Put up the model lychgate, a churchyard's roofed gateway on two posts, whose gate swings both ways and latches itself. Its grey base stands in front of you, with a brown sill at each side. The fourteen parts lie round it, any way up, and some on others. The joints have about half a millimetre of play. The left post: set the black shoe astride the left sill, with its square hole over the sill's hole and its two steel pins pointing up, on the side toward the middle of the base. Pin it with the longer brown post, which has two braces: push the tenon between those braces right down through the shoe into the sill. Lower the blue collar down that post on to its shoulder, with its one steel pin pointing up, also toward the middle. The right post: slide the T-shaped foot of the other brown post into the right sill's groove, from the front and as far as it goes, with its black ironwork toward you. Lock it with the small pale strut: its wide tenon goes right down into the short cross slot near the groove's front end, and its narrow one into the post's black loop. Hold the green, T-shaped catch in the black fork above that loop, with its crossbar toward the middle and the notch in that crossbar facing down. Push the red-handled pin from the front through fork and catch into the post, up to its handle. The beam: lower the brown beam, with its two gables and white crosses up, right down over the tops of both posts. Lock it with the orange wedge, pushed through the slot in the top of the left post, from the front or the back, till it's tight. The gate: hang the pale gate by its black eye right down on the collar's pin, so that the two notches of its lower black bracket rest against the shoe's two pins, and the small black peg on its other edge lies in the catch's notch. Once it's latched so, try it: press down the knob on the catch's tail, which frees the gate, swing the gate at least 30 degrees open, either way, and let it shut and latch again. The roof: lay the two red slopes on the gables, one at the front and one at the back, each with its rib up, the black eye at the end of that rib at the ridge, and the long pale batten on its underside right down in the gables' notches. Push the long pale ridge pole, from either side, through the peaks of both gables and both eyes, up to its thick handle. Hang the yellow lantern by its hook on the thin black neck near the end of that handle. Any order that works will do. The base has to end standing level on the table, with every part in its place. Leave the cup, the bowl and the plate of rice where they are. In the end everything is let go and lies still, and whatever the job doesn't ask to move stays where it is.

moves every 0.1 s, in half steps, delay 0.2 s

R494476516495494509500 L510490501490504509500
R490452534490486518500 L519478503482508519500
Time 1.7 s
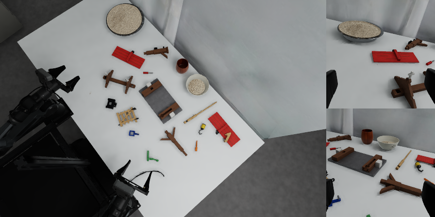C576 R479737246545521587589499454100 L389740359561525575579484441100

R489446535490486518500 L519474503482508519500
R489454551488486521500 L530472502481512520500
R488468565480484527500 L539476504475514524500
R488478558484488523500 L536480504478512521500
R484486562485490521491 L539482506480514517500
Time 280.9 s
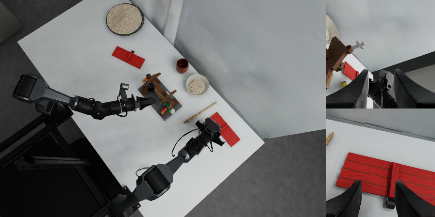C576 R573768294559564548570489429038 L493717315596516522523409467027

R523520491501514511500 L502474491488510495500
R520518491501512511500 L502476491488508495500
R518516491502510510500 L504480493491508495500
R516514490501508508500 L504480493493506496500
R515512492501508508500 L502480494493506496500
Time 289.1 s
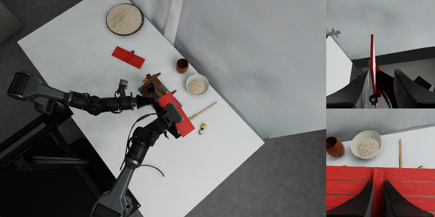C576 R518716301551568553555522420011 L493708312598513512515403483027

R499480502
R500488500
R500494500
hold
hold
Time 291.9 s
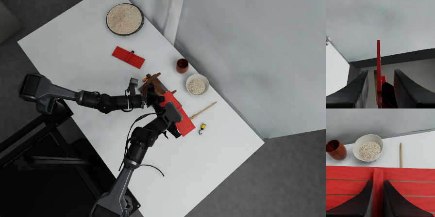C576 R517713301552566554556521420012 L503709314599512511514402483027

hold
L500500500500500500472
L500500500500500500473
L500500500500500500486
hold
hold
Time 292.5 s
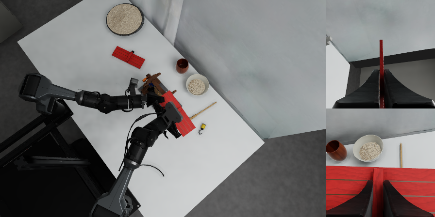C576 R517712301552566555556522420012 L503710314599512511514402484004

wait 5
R500502500500500500517
R500502500500500500517
R500502500500500500513
hold
hold
hold
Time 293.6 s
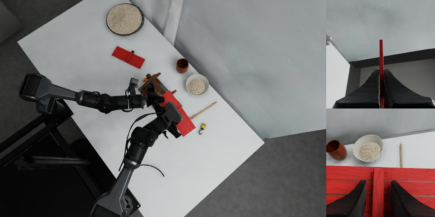C576 R517712301552566555556522420028 L503710314599512511514402484004

hold
R497496495
R492490491
R483480480 L488514524494498508497
R476472472 L476528548487498515497
R478476474 L472530552486498517497
R487488481 L472514565480492512497
R493498489 L474496572479490506497
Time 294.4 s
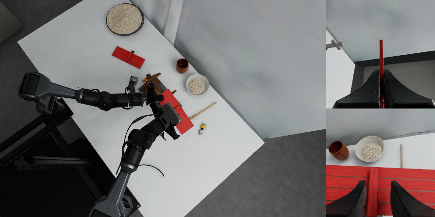C576 R515708299552565556557522421028 L501713318598518511519403486004

R498502493 L476488579473488504497
R489498507492494501516 L477484585470486501497
R482494519486486498516 L478480586472486500497
R476490529481480497508 L479476584473486498497
R481498523487486500500 L485476555481490497497
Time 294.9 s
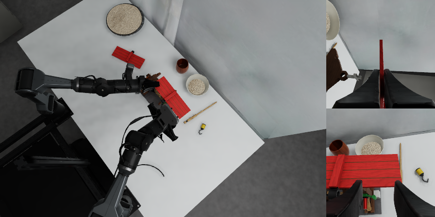C576 R513707298552566555558520421039 L497714334596525516525403504004

R491518536484484500540 L485478555480490499497
R501532552484482500540 L486480564477490499497
R503542568481478497525 L483480577472488500497
R502534548486484498506 L485482558478490498497
R503538547487484500517 L489506551477494502497
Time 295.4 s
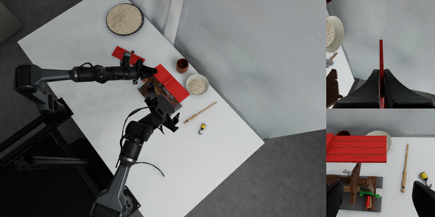C576 R512707306547570555568511428080 L494712349594529520525405519004

R503542552487482500517 L493530549474500509497
R505544556487482500508 L496544549474502512497
R505548554487484500500 L500562534480506517497
R504544545489486501500 L504566511485510518497
R503538537492488501500 L505562497489512517497
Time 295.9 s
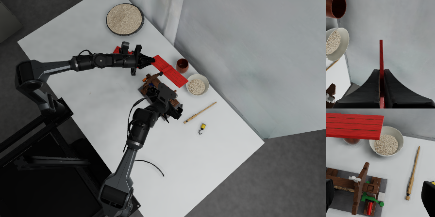C576 R513716317541574553577503436099 L492716362591536519528411535004

R501530527493490502500 L505550491491510514497
R499518517496494502500 L503540490494508511497
R498506509 L502530491496508507497
L501526493498506506497
L501522493498506506497
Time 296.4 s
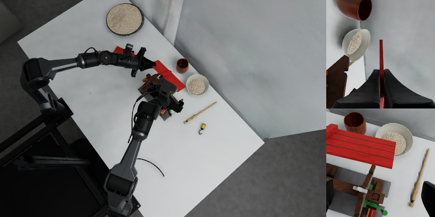C576 R513723323538576552582499442099 L493727361588547511540417539004

L501520493496504505497
L501520493496504505497
L501520493496504505497
L501520493496504505497
L502514494497504503497
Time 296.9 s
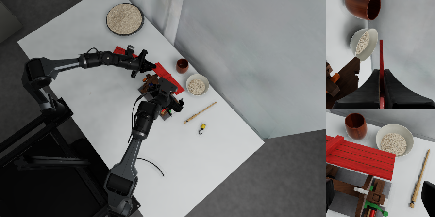C576 R513722324538576552582499443099 L493731360586550508544418538004

L501508496
L500504497
hold
hold
L498502496
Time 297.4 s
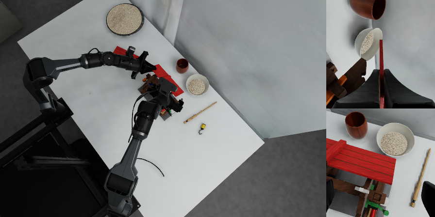C576 R513723324537577552582500443099 L493733360586551507546419537004

L495504496496500499497
L494508495
L494512492
L492512491
L494510492
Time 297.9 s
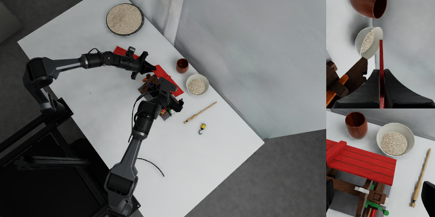C576 R513723324537577552582500443099 L492734359586551505546420538004

L495504496
L497496500
L498494499
L498494499
L498492499
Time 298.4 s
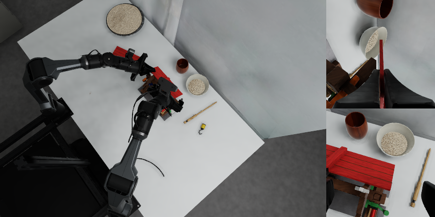C576 R513723324537577552582500443099 L492736358585552505546420539004

L498494499
L498494499
L500494497
L500494497
L500496497
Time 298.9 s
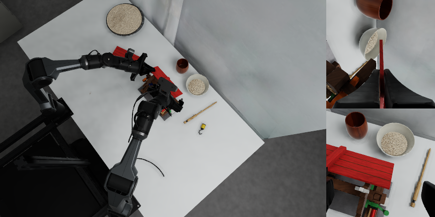C576 R513723324537577552582500443099 L491736359585552506546420539004

hold
hold
hold
L500504500
L501506498
L501508498
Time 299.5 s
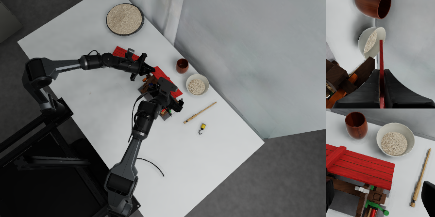C576 R513723324537577552582500443099 L491735358586551506545420538004

L501510498
L501510498
L501508498
L500508500
L500508500
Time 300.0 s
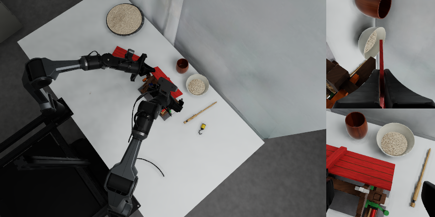C576 R513723324537577552582500443099 L491736358586551506545419538004

L497510497
L494510495
L494508495
L497506495
L498504496
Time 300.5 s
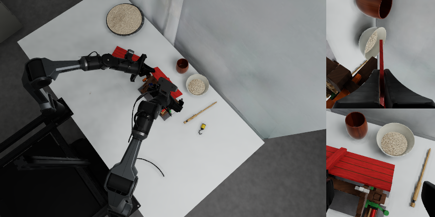C576 R513723324537577552582500443099 L491736358586551506545419539004

hold
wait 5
R492500478515502494500 L499502502
R483500455527504489500 L499502504
R476504441541506495500 L499502504500500500514
R473500439548506501500 L499502504500500500511
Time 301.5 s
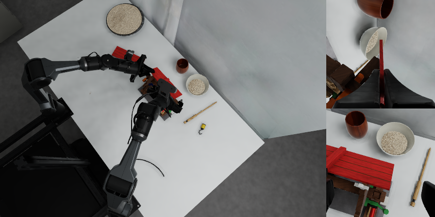C576 R512724321538575554582500442099 L491737357586551506545419539004

R467506439552504509500 L492498504499500502507
R466512435551504517500 L486492504
R465516432549504520500 L473486504
R463518432546504523500 L463482503
R472508453533502517500 L471486504
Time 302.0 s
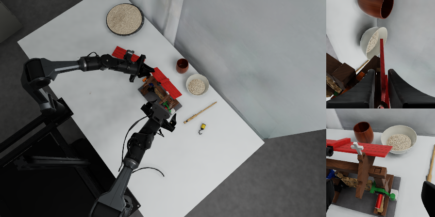C576 R505727307538558572578522442099 L490736357586551507545419538014

R470510454530502517500 L471486504
R467514446533502520500 L468484504
R470514452527500517500 L471486504
R468516448529500519500 L461494509506506508500
R462518442532500521500 L449504515516512516500
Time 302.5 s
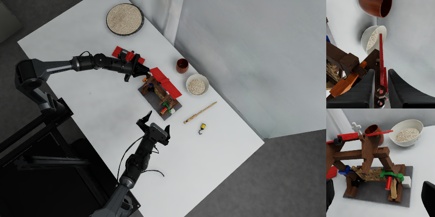C576 R498732296533545583572545448099 L484733356586551506545419538014

R467516449529500519500 L452506514516512516500
R471522447527498517500 L455520520520516519500
R474528444528498516500 L461532525524518525500
R479520459521496512500 L462546533528522531508
R485506480513496506500 L464552540530522533508
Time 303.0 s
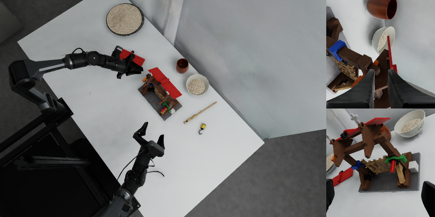C576 R493737285528533590564563457099 L476733358582558504555420525014

R491500495506498502500 L469556547529520534510
R493504496 L471564551527520536507
R494508495 L468566557528520539509
R495508496 L467566561529518540506
R497504497 L466566566529518540508
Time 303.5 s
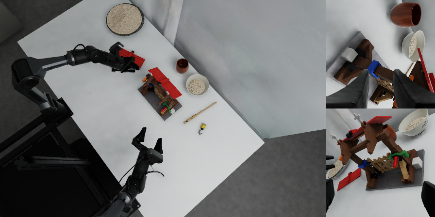C576 R491738282526527593563568462099 L469742364568573505573432499028

L465566570528516539506
L464566574526516540500
L464564577526516540500
L473546558518510528500
L471544559518510528500
